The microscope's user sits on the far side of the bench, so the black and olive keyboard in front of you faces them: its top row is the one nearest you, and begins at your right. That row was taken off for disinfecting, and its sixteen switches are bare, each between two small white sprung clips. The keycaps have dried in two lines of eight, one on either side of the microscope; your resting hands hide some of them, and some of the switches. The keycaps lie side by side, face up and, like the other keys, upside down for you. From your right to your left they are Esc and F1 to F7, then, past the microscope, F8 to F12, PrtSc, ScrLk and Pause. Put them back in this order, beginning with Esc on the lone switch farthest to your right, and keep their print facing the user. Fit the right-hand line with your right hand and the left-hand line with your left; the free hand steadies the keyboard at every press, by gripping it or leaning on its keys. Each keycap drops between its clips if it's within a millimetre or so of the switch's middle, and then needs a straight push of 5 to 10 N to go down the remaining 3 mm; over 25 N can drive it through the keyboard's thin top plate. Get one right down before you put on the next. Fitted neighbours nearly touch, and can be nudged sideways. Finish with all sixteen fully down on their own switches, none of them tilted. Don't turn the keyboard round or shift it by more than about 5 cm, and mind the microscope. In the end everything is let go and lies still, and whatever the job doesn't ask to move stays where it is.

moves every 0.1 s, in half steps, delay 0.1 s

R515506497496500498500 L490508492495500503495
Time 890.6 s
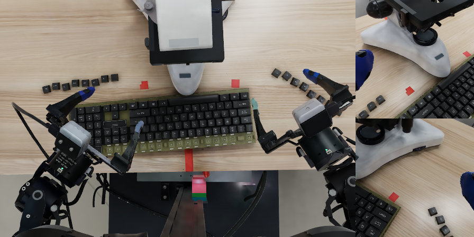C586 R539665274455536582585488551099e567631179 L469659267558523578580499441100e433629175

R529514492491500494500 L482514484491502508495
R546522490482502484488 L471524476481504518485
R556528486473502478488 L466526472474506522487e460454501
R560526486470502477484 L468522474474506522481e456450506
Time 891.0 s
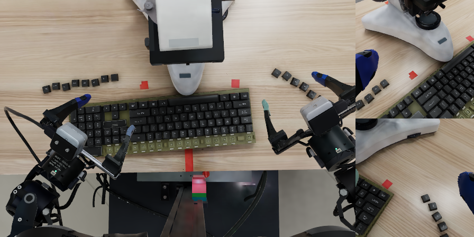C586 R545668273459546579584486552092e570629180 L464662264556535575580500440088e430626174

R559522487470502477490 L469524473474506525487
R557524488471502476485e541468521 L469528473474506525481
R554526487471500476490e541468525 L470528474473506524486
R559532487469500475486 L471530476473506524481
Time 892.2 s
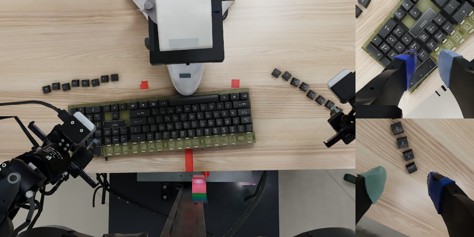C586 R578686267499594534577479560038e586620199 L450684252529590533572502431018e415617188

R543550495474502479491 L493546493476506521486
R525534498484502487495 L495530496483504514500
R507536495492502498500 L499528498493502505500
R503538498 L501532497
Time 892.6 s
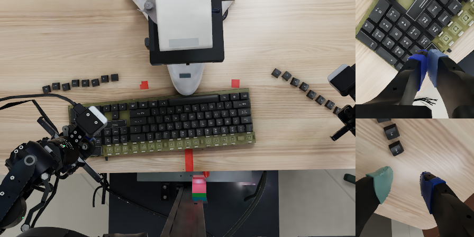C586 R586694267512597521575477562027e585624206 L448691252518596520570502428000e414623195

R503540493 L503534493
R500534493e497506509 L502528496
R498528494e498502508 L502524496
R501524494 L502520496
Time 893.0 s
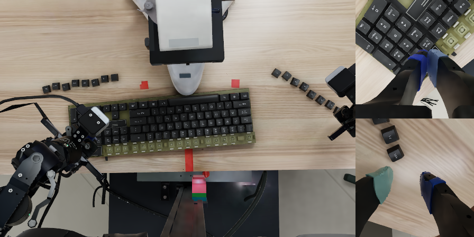C586 R586700267511597520576479562027e584626207 L447696251518596519570502429000e416626195

R503516498 L504514495
R499516496497496499500 L502512496
R494520495494490502500 L503514498
R494522495492486503500 L503516498
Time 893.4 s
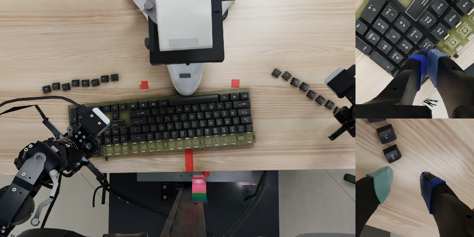C586 R587702267512597520574478563027e584627208 L447699251518596519570502429000e416627195

R495518496494490502500 L505512497
R497512495 L504508495
R495508496e505494507 L505504497
R495506496e503494505 L503502498
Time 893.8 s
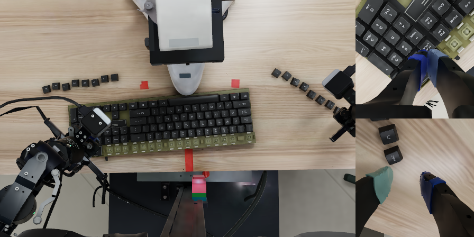C586 R587704267510598518571480568027e583627210 L447700251518597519570501429000e417628195

R501504494 L505502497
R503502498 L505502497
R501502497 L503502498
hold
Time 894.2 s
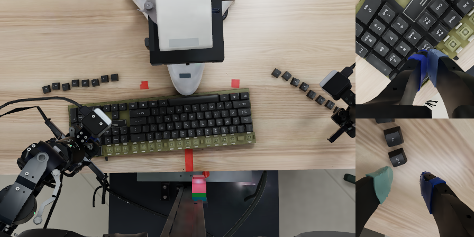C586 R587705267509598518570481568027e584627210 L448700251518597519570501428000e417628195

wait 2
R498514497497488499500
R495526493493474500500
R493532490490468500500
R488532493491470501500
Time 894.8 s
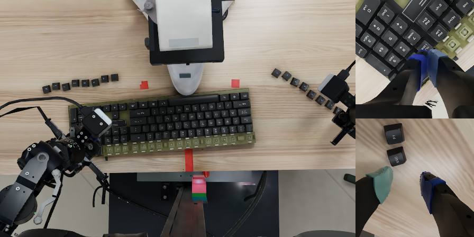C586 R587708266509598515560482578027e583627212 L448701251518596519570501428000e417628195

R489528495491476501500e499498527
R493522497491482501500e500496529
R499514498494488499500
R506506501497494499500
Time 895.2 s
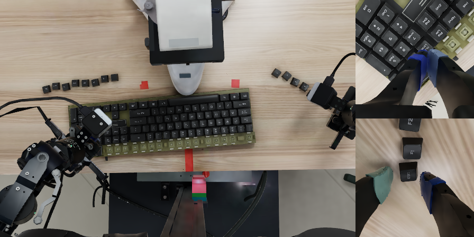C586 R585712265506599512549487586027e583628216 L448701251518596519570501428000e417628195

R499504498
hold
R494502499500500500484
R496502501500500500484
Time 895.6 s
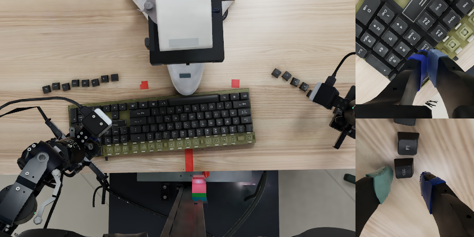C586 R587713265506599511548487587021e583628217 L448701251518596519570501428000e417628195

R494502499498498501491
R494502499
R496502501
hold
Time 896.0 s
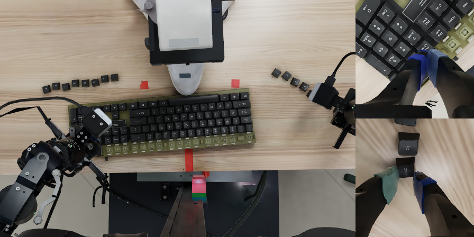C586 R586713265506599511548487587015e583627217 L448701251518596519570501428000e417628195

R497486499500500500506 L499510498
R497470499 L498522497
R488450496503496501500e529452492 L498526494
R484438494504492499500e535438491 L498522497
R460454484504484499500 L499516498
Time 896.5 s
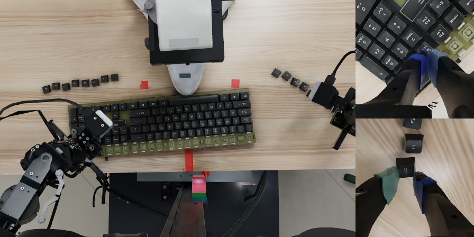C586 R584707265505599511547488587015e586623216 L447704250518596519570501428000e418630195

R437470482506482501500 L500510500
R436484473504482502500 L500506500
R435488476504482502500 L500504500
R439492478506482501500 L500504500
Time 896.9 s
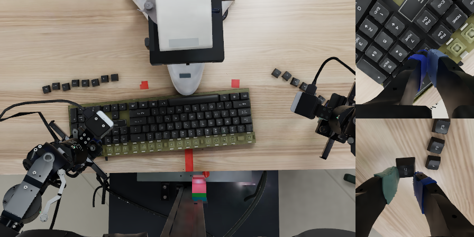C586 R572701262502599516538485591015e588618213 L447706250518596519570501428000e419631195

R431494477505482504500 L500504500
R430498475504482502500 L499504498
R423498480505482504500 L499504498
R422498481505482504500 L499504496
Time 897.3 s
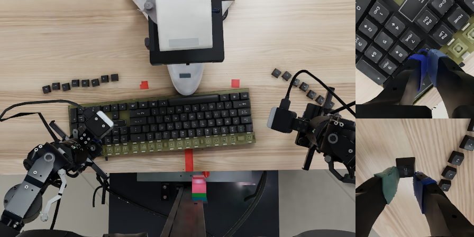C586 R560701258499598520526481595015e588619212 L447707250518596519570501428000e419631195

R424498481505484504500 L498504494
R424500481505484504500 L498506494
R433500483505484504500 L500506493
R456500489502490503500 L499506491
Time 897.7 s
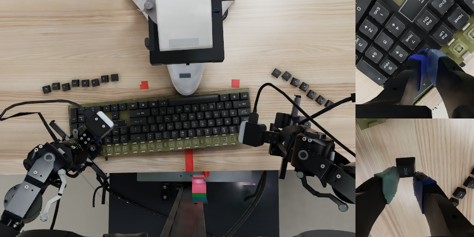C586 R545701255495597523515478596015e585625212 L447707250518596519569501428000e419631195

R467500491 L499504491
R469500494 L499506491
R464498493501498502500 L499506491
R472498495 L499504491
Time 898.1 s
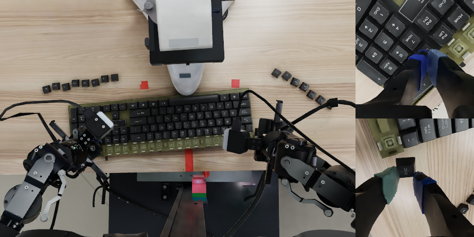C586 R538701252493597523513478597015e582629212 L447707250519596520569502428000e419631195

R480498499 L499506491
R483498500 L499506491
R491498501 L499506491
R496504501496494498500 L498504494
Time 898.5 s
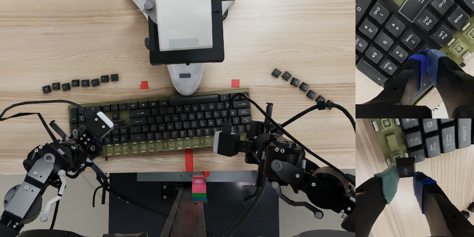C586 R534701251493597523512478597015e580632213 L447707250519596520569502428000e419631195

R501510502491488494500 L497504492
R502512503490488492500 L497506492
R506512501489490491500 L499506491
R503508501494494495500 L499504491
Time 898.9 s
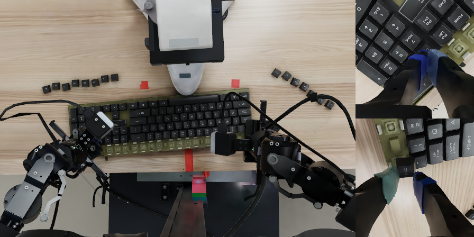C586 R533703251494598517505483599015e579633214 L447707250519596520569502428000e419631195

R502502503 L499506491
R504500502 L499506491
L499506491
L499506491
L499506491
L499504491
L497506492
L499506491
L499504491
L500504493
L499506491
L499506491
R504504495494496499500 L499504496
R508506490488494496500 L499502498
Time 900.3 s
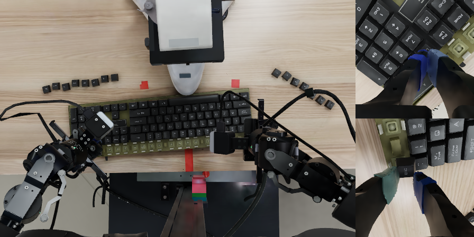C586 R533703251496599514502486599015e578634215 L447707250519596520569502428000e419631195

R506508491489494495500
R501508497492492496500 L498502497
R495508496492492498500e499496527 L498502497
R494506499494494499500e500494529 L499502496
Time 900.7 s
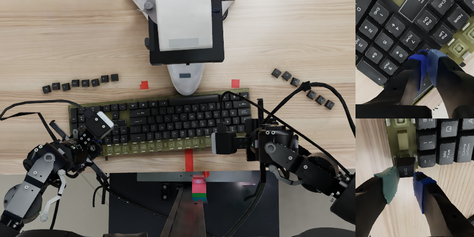C586 R535705250498600507497493600015e577635217 L447707250519596520569502428000e419631195

R500504500 L498504494
R504504499498498497500 L497506492
R502504499496498498500 L496506491
R500504500e502494521 L495506486
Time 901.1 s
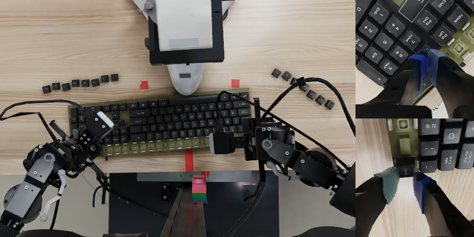C586 R535706250500600505494495600015e577634221 L447707250519596520569502428000e419631195

R496504498497498499500e502492521 L495508486
R499504498 L495508486
R503506501 L495508486
R500504500 L495508486
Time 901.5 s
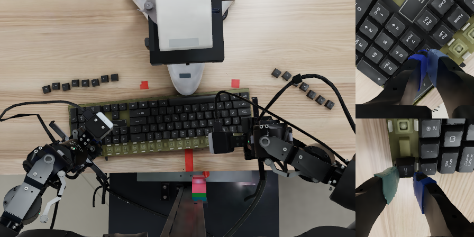C586 R534706250500600503493497600015e577633223 L447707250519596521569502428000e419631195

R500502500498500501514 L495508486
R499502498498500501505 L495508486
L495508486
L495508486
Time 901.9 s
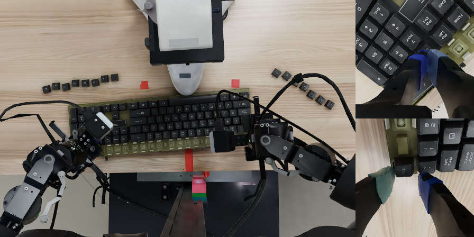C586 R535707251501600503493497600022e577633223 L447707250519596521569502428000e419631195

R496500498 L495508486494498502500
L495508486494498502500
L495508486
R497496499 L496506491
R498492501 L495504493
R499488503 L498504497
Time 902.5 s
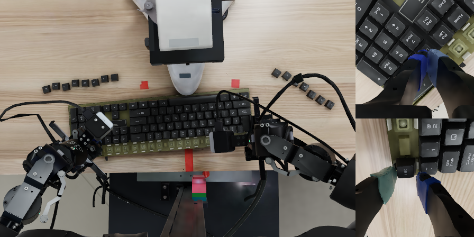C586 R535707250500600502493498600021e577633224 L447707250519596521569502428000e419631195

R501484504 L499502498
R502486503
R505492504 L499502496
R503496505 L499502496
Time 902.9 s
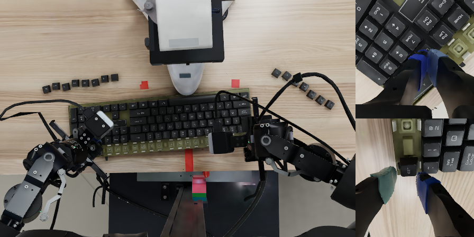C586 R534705250500600502493498600021e577633224 L447707250519596519569501428000e419631195

R505496507 L499502496
R505496507 L499502496
R505496507 L499502496
R502498503 L499502496
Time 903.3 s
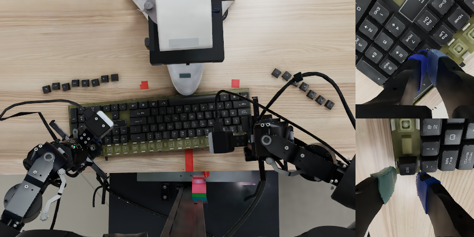C586 R534705250500600502493498600021e578633224 L447707250518596519569501428000e419631195

L498502497
hold
hold
R499502498489502502480 L498502497
R498504497476504504480 L498504494
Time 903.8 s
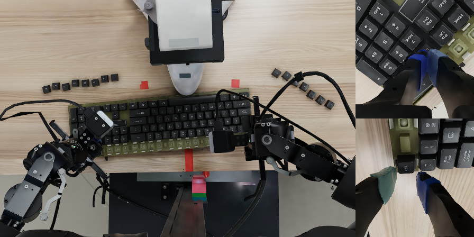C586 R534704250499600501493499600015e577633224 L447707250518596519570501428000e419631195

R501506504481502501492 L496506491
R497506507492498498500 L495506489
R496508501494496499500e493498522 L497506488
R496510498494494499500e493496522 L495508486
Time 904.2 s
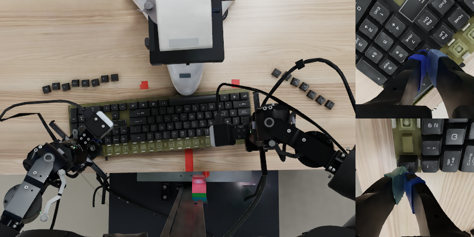C586 R534705250499600490493509599000e576633227 L447707250519596520570501428000e419631195

R499510496496496498500 L495508486
R499510491 L497506488
R499510488 L497506488
R499512488 L497506488
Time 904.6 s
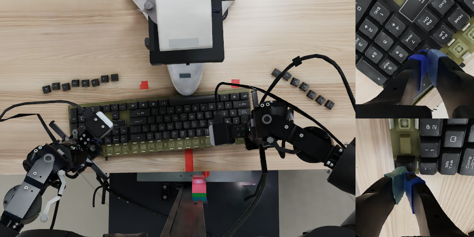C586 R534706251500599489492510599000e576632229 L447707250519596520570501428000e419631195

R501512487 L495508486
R503512486 L495508486
R503510486 L497506488
R504510485 L497506488
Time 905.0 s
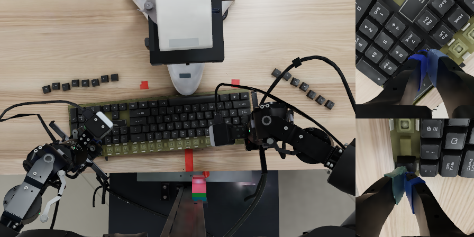C586 R534706250499599490491510599000e576632229 L447707250519596520570501428000e419631195

R502510484 L497508488
R502510484 L495508489
R499508488 L496506491
R497506492 L498504494
R498504494 L499502498
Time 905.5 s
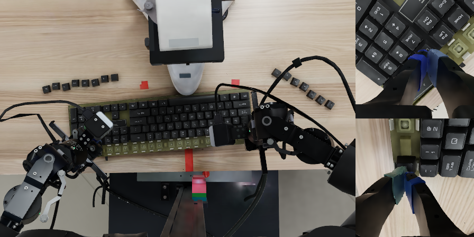C586 R534706250499599490491510599000e576632228 L447707250519596520570501428000e419631195

R498504497 L500500500
R498504497
R497504495
R497506495
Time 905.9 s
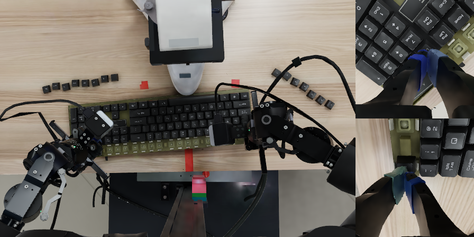C586 R534706250500599489492511599000e576633229 L447707250518596519570501429000e419631195

R497506495
R498504494
R498504494
R497504495
R498504497
R498504497
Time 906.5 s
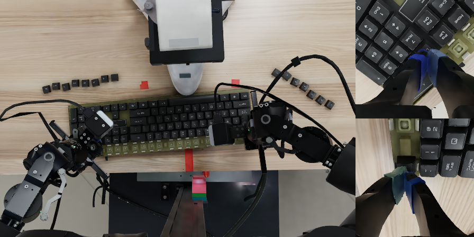C586 R534706250500599489491511599000e576633229 L447707250518596519570501429000e419631195

R498504497
R498504497
R497504495
R497504495
R498504497
R498504497
R501488497
R503472498
R526470506502508499526
R552478523508518497526
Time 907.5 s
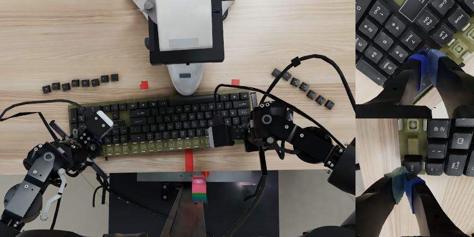C586 R535704249500599487492513599004e577631228 L447707250518596519570501429000e419631195

R565488528514530495519
R563492525515536497500
R562494520513538498500
R563496522515538497500
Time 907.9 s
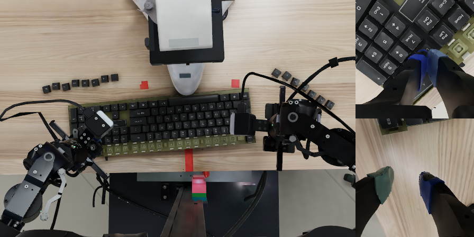C586 R547702254500600496515504599026e583625224 L447707250518596519570501429000e419631195

R565496524514540495500
R563498522514538495500
R566498525514538495500
R566498525514540495500
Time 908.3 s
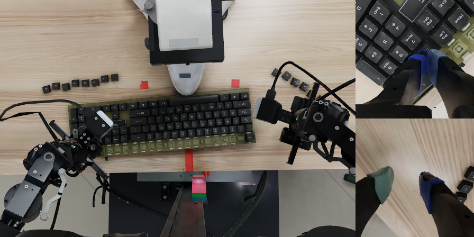C586 R558702258502600505540494592026e586621221 L447707250518596519570501429000e419631195

R565498528514540495500
R565500528514538495500
R564502529514538495500
R562502528512536497500
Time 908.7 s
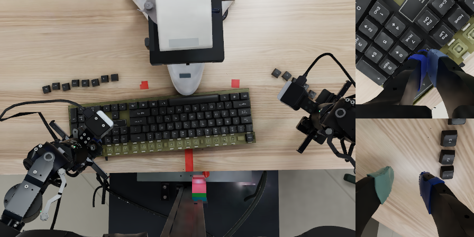C586 R568703263505599512560487579026e587619219 L447707250518596519570501429000e419631195

R542498520508524497500
R537502516505514497500
R530506516504508499500
R530508516503506498500
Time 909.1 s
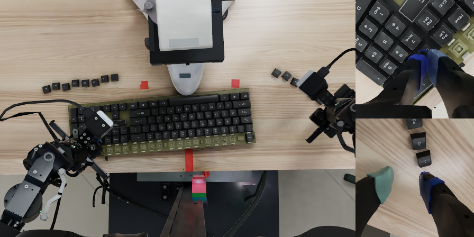C586 R576704266509598516571482568026e587619219 L447707250518596519570501429000e419631195

R519508514503504501500
R515504514
R515502514503504501500
R508498512
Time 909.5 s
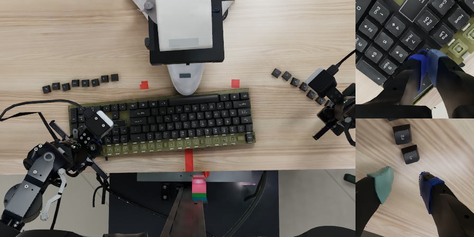C586 R580706267510598516573482566026e587620219 L447707250518596519570501429000e419631195

R501502509500496500500
R498508508497488499500
R498512508496486501500
R499510503497490502500
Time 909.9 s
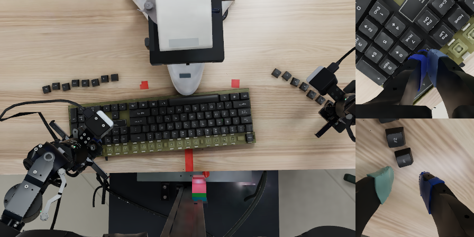C586 R581708269509598515569483570026e586621220 L447707250518596519570501429000e419631195

hold
hold
R498498504
R498498504
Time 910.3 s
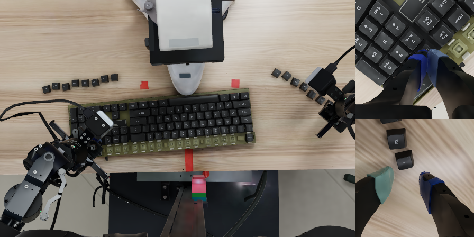C586 R581708269509599515568483571026e586622221 L447707250518596519570501429000e419631195

R498498501
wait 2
R499510498497490499500
R494520499494480499500
R494524499493482500500
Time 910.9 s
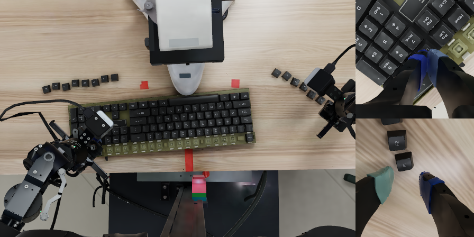C586 R581710269508599514562484577026e585623222 L447707250518596519570501429000e419631195

R497520502493484500500
R501512502494490499500
R499508503
hold
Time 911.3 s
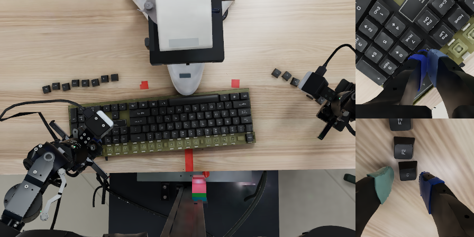C586 R580713269507599510556487582026e583625224 L447707250518596519570501429000e419631195

hold
R500500500500498500485
R498500501500498500485
R500500500500500500491
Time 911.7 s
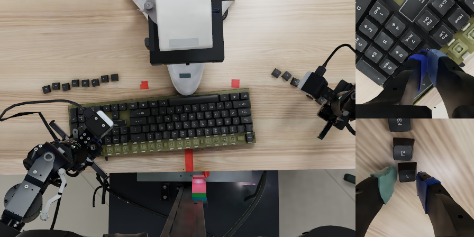C586 R580713269507599510556487582018e583625224 L447707250518596519570501429000e419631195

hold
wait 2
R500484500500500500506
R497466499
R481450494501494502500
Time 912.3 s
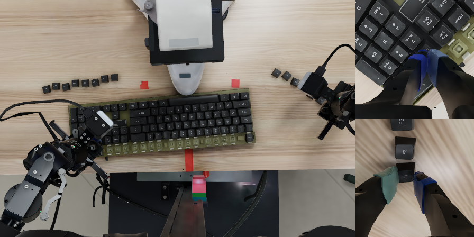C586 R580712269507599510556488582016e584624223 L447707250518596519570501429000e419631195

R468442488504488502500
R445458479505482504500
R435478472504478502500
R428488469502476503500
